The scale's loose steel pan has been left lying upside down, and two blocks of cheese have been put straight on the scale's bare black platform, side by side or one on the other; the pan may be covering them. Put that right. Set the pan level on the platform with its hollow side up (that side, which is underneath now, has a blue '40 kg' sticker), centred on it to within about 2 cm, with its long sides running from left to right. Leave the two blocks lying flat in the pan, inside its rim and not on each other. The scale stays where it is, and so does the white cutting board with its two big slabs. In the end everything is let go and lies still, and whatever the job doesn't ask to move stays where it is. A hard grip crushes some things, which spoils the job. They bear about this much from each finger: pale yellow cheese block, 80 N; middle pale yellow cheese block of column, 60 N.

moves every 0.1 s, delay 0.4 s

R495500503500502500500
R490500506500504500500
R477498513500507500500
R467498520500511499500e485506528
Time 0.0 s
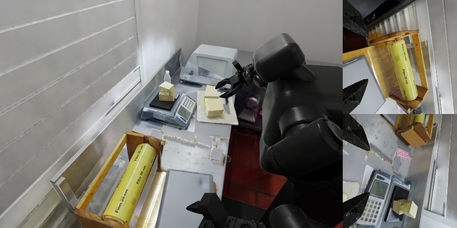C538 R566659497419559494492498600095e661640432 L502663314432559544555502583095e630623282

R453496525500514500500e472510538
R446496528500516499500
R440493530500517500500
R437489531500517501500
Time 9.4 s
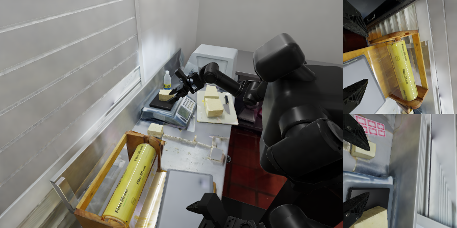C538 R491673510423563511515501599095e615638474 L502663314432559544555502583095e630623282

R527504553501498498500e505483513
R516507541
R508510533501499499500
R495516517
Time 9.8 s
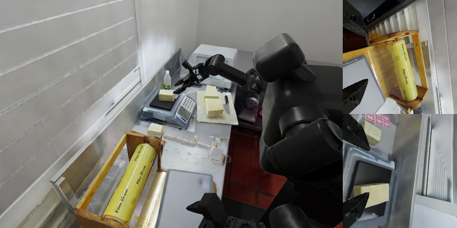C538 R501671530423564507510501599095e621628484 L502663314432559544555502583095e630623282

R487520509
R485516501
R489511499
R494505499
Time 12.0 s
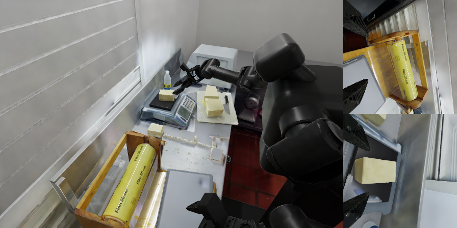C538 R496687548424565508509499600095e605625485 L502663314432559544555502583095e630623282

R492502500500501501460
R497499499500500501460
R499499500500500500462
R501500501500500500477
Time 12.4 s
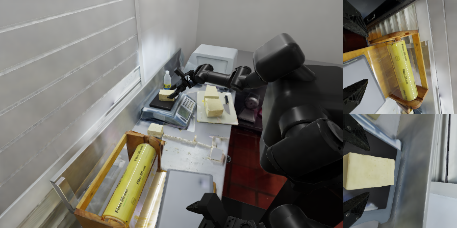C538 R489694548424565507509500600095e594625483 L502663314432559544555502583095e630623282

R500501500500500500488
R500501500500500500489
R500501500500500500489
hold
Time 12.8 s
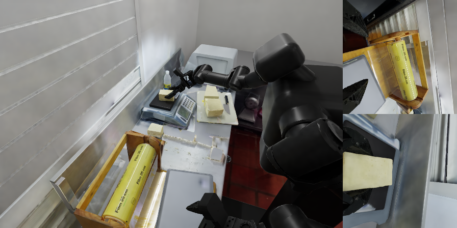C538 R488693548424564507509500600065e593624483 L502663314432559544555502583095e630623282

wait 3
R500494499
R500487499
R502475494
R502464491501501501490
R504471475501502502490
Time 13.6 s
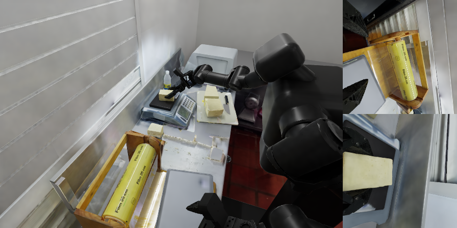C538 R488693548424565507509500600065e593625483 L502663314432559544555502583095e630623282

R507484459501503502490
R511496444500504500490
R512499437500504500490
R510497434500504502490
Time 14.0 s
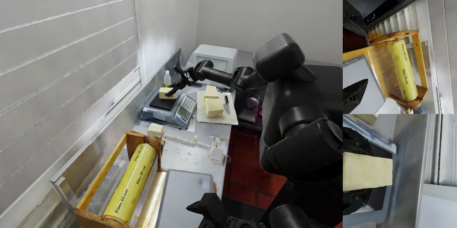C538 R489685543425565509512500599064e600627483 L502663314432559544555502583095e630623282

R511498435500504502490e517534457
R510499434499504502490e512533452
R509497434499505502490
R509501435499505502490
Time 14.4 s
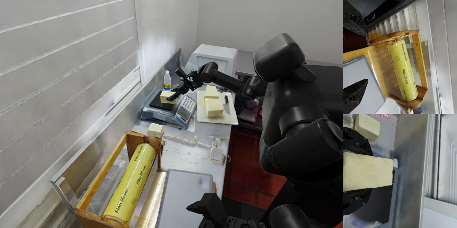C538 R493683522426566515519499598064e613637475 L502663314432559544555502583095e630623282

R508505436500504502490
R508520440499504501490
R508529444499503501490
R507543461e524501480
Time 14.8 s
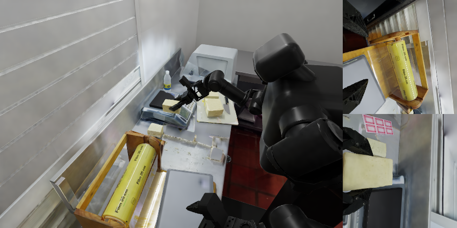C538 R499684493427565521527499596064e620650455 L502663314432559544555502583095e630623282

R504552475e520497495
R506555491
R504549494
R501537496
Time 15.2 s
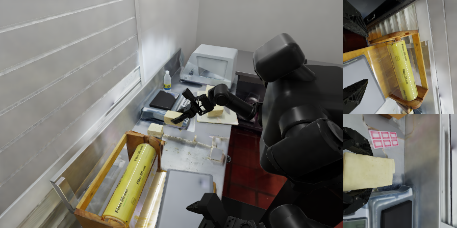C538 R501693474427564525532500595064e625654440 L502663314432559544555502583095e630623282

R500529498e500498510
R498518499e499497514
R498511503
R496501503501500501532
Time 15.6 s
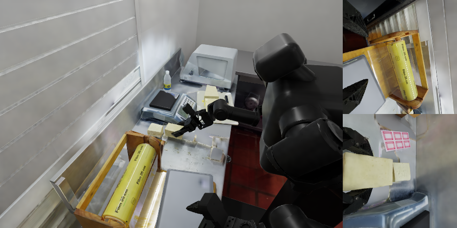C538 R503713470428565524532499595064e630654439 L502663314432559544555502583095e630623282

R497498502500500501532
R498498501500500500526
R499499501500500500512
R499498502
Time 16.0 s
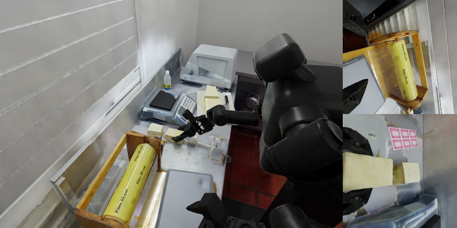C538 R503721469428565524532500595066e630653441 L502663314432559544555502583095e630623282

R499498501
hold
hold
hold
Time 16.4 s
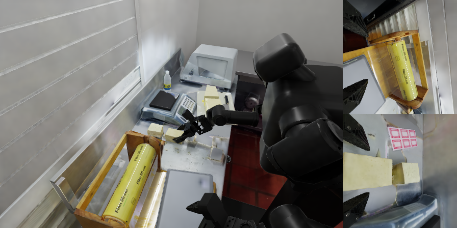C538 R503721469428565524532500595095e630653441 L502663314432559544555502583095e630623282

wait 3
R503494500
R505488499
R512475497
R517464494
R520462492501498502460e528489510
R522466490501497503460e532486512
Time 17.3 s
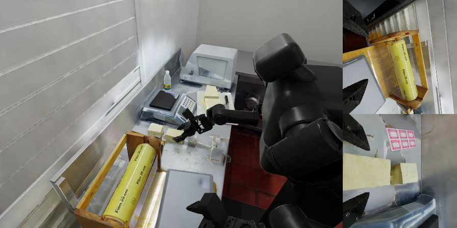C538 R503718469427564524531500595095e632652442 L502663314432559544555502583095e630623282

R528483483501490505460
R530494476501485509466
R542508468501480510483
R547513460501476512492
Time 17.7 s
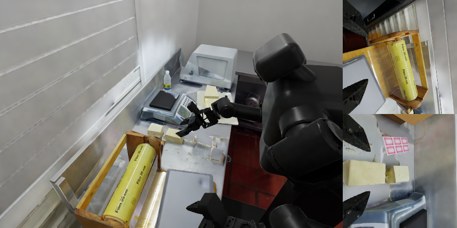C538 R510703466425562523530501596076e641648444 L502663314432559544555502583095e630623282

R553518458501474512500
R553518458501474512500
R548516460506475512500e509493495
R544515460510476512500e501502494
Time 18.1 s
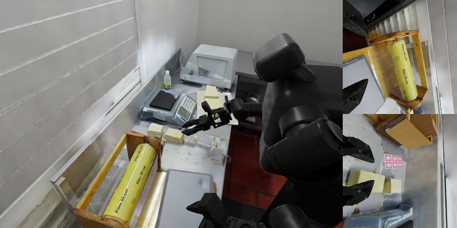C538 R518697456412547504506502600044e656639448 L502663314432559544555502583095e630623282

R536512463515480511500
R529510466520482510500
R522506469523484509500
R518506473525486508500
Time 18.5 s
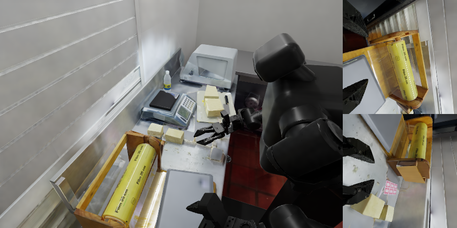C538 R537700438409528470467492594043e664632450 L502663314432559544555502583095e630623282

R516503475526488508500
R516502475526490508500
R516502475526490509500
R515502475526490509500
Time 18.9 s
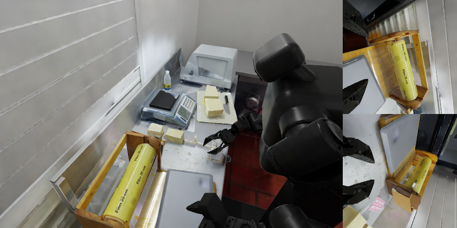C538 R549704423416528454446454571043e665632448 L502663314432559544555502583095e630623282

R515502475526490508500e516489477
R515500474526490508500e517487476
R514500475525491508500
R514500475523491507500
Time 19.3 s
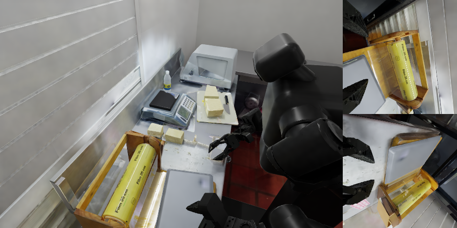C538 R555706413419536454446424536043e670628444 L502663314432559544555502583095e630623282

R513500477518492505500
R510499481514494504500
R507500486509496503500
R505499489504498502500
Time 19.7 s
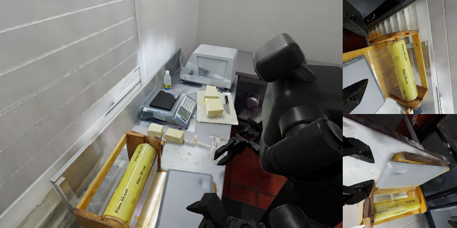C538 R560707405421543457452412500043e675624437 L502663314432559544555502583095e630623282

R503500495
R502500497
R501500498
R501500498
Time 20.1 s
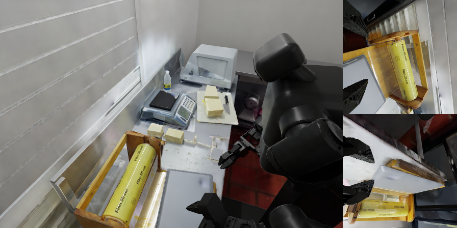C538 R563708399422547459458412479043e678621433 L502663314432559544555502583095e630623282

R501500498
R501500498
hold
hold
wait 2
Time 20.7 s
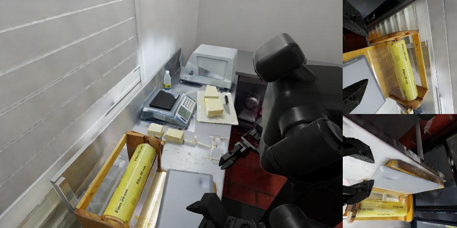C538 R563707399421547459459412478043e678621432 L502663314432559544555502583095e630623282

R496503497
R492506494
R486511491
R482513489
R480511490e486519501
R481509491e486517505
R483509491
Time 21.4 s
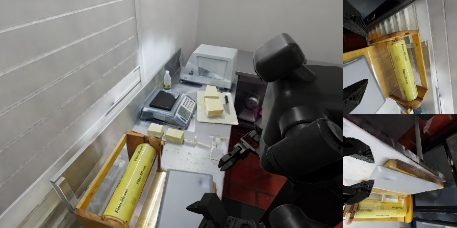C538 R562709396422547459458412478043e677623431 L502663314432559544555502583095e630623282

R483509492
R484507495
R488505496
R494503498500500500460e494505507
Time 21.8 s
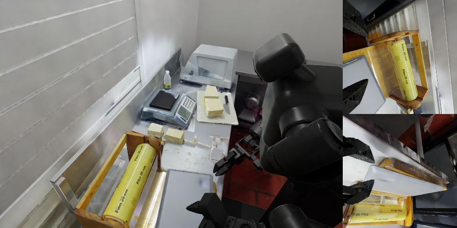C538 R555714392421547460458412479043e672629430 L502663314432559544555502583095e630623282

R497501499500500500460e497502509
R499500499500499500468
R500500500500499500475
R500500500500499500475
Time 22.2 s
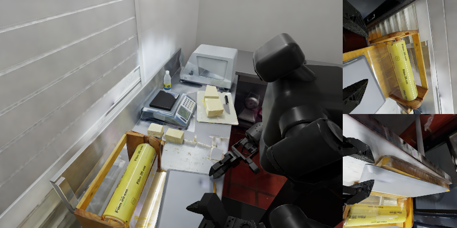C538 R550717390421547460458412479038e668634429 L502663314432559544555502583095e630623282

R500500500501500500475
hold
hold
hold
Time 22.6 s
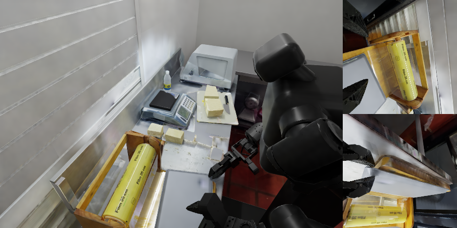C538 R550717390421547460458412479026e668634431 L502663314432559544555502583095e630623282

hold
R505500505
R509500510
R520501522
R528501531
R533502536501499500490e512478529
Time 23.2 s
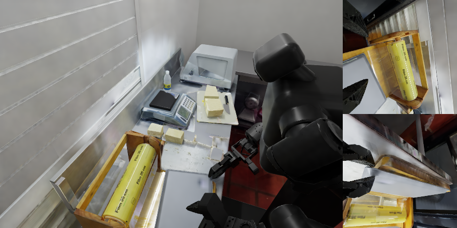C538 R550716390421547460458412478026e669633432 L502663314432559544555502583095e630623282

R535503537e511477530
R535503538
R536503537
R536503537
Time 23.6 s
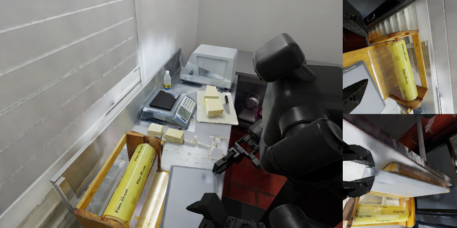C538 R558716399421546460459411479025e672628437 L502663314432559544555502583095e630623282

R536503537501499498490
R535503538
R535504538
R533505537500499499490
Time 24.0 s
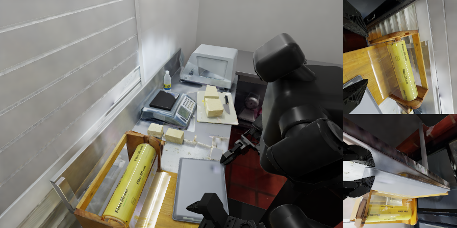C538 R571716413421545459460411479025e675619447 L502663314432559544555502583095e630623282

R530507537
R523509537500499500490
R520510537499499501490
R515511537
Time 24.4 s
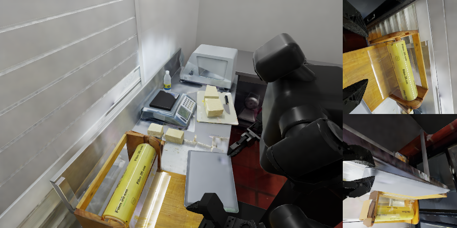C538 R583716427421545458460411479025e676612454 L502663314432559544555502583095e630623282

R511511537499500501490
R509510532499500501490
R506510527499499501490
R504508519499499501490
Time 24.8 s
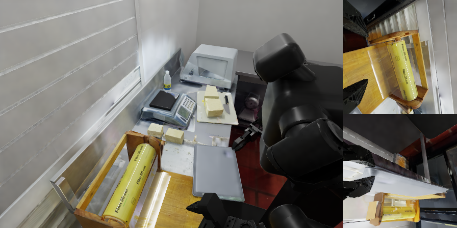C538 R593719441421543456461410480025e674611460 L502663314432559544555502583095e630623282

R502506514499500501490
R500503508499500500523
R499501504500500500523
R498499502500500501521
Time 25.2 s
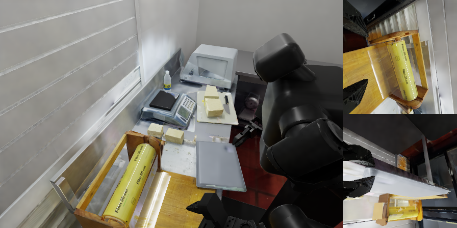C538 R597722452421541455463409483025e669615465 L502663314432559544555502583095e630623282

R498499501500500501509
hold
hold
hold
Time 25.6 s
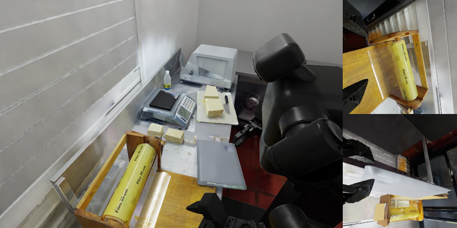C538 R598724455421541454463409484045e667617466 L502663314432559544555502583095e630623282

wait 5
R506497503
R511494506
R520492510
R524489512500501499500
R523491499498506500500
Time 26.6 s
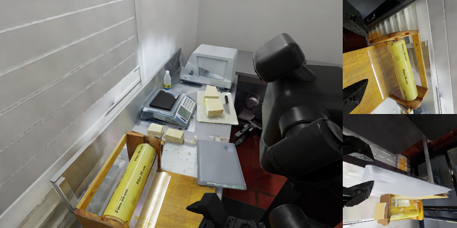C538 R597723455421540454463408484047e667616466 L502663314432559544555502583095e630623282

R519492486496511501500
R517491465492517502505
R514489455490522503505
R509489443488524503500
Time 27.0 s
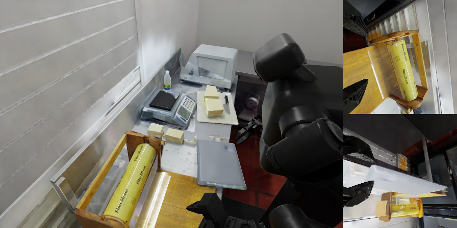C538 R604720458420539456464408484047e669613465 L502663314432559544555502583095e630623282

R503490438488524503500
R498491443489522503500
R497492449491519503500
R498493461493515502500
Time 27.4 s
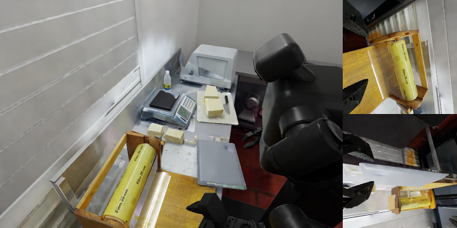C538 R609716445409532473466406503051e678611452 L502663314432559544555502583095e630623282

R498494467494512502500
R499496480496509501500e500500487
R500498486497506500500e500500497
R501499492
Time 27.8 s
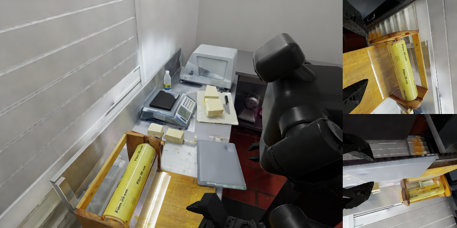C538 R608712424403526496474407524052e683611430 L502663314432559544555502583095e630623282

R500499498
R500500501
hold
hold
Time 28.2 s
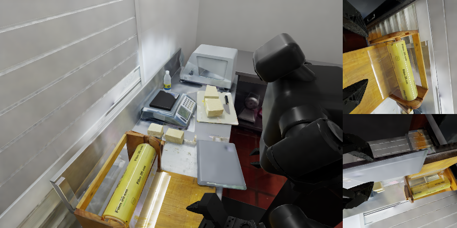C538 R608711415403525506478408532052e684611423 L502663314432559544555502583095e630623282

hold
R500503501502500502500
R499506501505500504500
R495514500510500508500
R493519500514500512500e474545494
R486521501513500511500e469546497
R480519500511499509500
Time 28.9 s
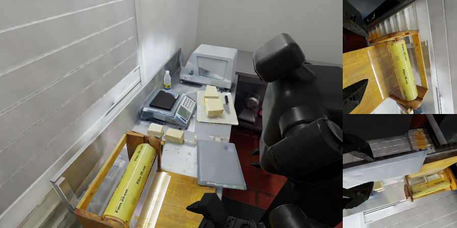C538 R608711416403522506480407530052e682613423 L502663314432559544555502583095e630623282

R472511501507500506500
R466506502502500503500
R467501502e494507508
R469499502e496506511
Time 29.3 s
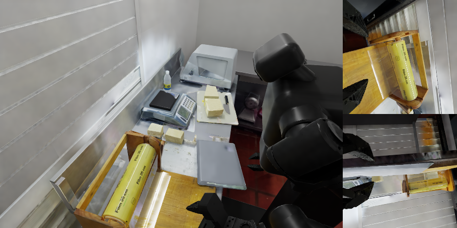C538 R606718417401507509494401512052e674626421 L502663314432559544555502583095e630623282

R477499500
R484499500
R492500500500500500460
R496499500500500500460
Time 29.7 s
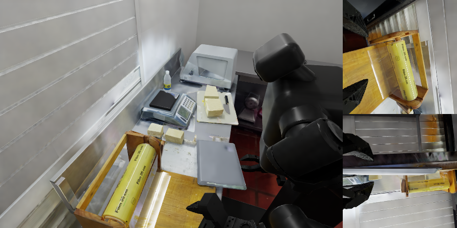C538 R594720418400503509498400508052e669633421 L502663314432559544555502583095e630623282

R499500500500500500460
R501500500500500500475
R501502500500500499485
R501502500500500499485
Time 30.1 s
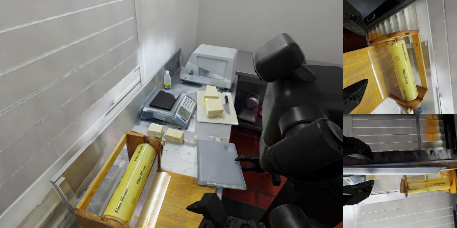C538 R589720418400503509498400508034e668634423 L502663314432559544555502583095e630623282

R501502500500500499485
R501502500
hold
hold
